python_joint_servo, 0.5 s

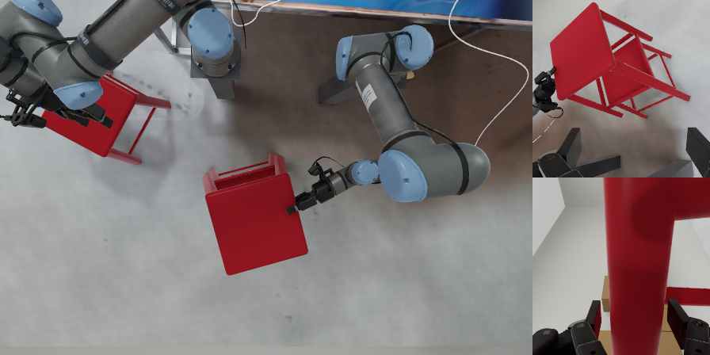R joints -260 -138 -127 -86 -19 -100, -510 18 -29, -49 87 4, 0 5 -100, 59. L joints 38 -79 -115 -85 131 -46, -258 543 275, -44 -50 -75, 3 82 -57, 87. Camera -291 192 1218, -9 -8 -99, 5 -100 7
right.servo_j([-4.540, -2.416, -2.224, -1.506, -0.332, -1.737])
right.gripper.move(0.059)
left.servo_j([0.661, -1.378, -2.010, -1.480, 2.288, -0.806])
left.gripper.move(0.087)

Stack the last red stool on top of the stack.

right.servo_j([-4.515, -2.417, -2.257, -1.468, -0.328, -1.747])
right.gripper.move(0.088)
